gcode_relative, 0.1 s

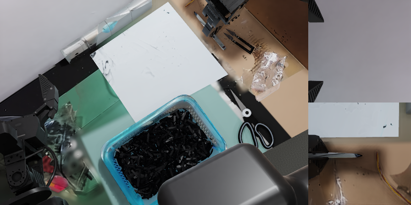R 440 -292 22, 0 1 -100, 18 -98 0, 8. L 479 239 242, 94 -15 -31, -16 -99 -1, 108. Camera 155 51 1010, 17 -9 -98, -46 -89 0

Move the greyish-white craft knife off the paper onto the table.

T1 G91 G1 X-0.2 Y-0.3 Z-0.8 A0.0 B0.0 C0.0 S0.0
